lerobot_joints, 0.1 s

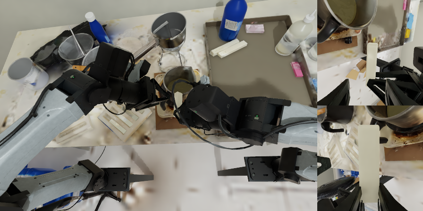R joints 66 72 50 -24 5 76, 173 1 220, 39 58 -72, -11 -75 -66, 22. L joints -33 75 63 -46 30 -44, 212 55 258, 8 -68 -73, -3 -74 68, 46. Camera -8 8 727, 39 10 -92, -5 -99 -14
{"right_j1.pos": 66.2, "right_j2.pos": 72.3, "right_j3.pos": 49.6, "right_j4.pos": -23.5, "right_j5.pos": 5.1, "right_j6.pos": 76.2, "right_grip.pos": 22, "left_j1.pos": -33.0, "left_j2.pos": 75.2, "left_j3.pos": 62.8, "left_j4.pos": -45.5, "left_j5.pos": 30.0, "left_j6.pos": -44.5, "left_grip.pos": 47}

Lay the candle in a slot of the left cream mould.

{"right_j1.pos": 66.4, "right_j2.pos": 71.7, "right_j3.pos": 50.6, "right_j4.pos": -22.1, "right_j5.pos": 6.0, "right_j6.pos": 76.5, "right_grip.pos": 8, "left_j1.pos": -33.2, "left_j2.pos": 75.4, "left_j3.pos": 63.7, "left_j4.pos": -43.6, "left_j5.pos": 31.0, "left_j6.pos": -44.1, "left_grip.pos": 47}
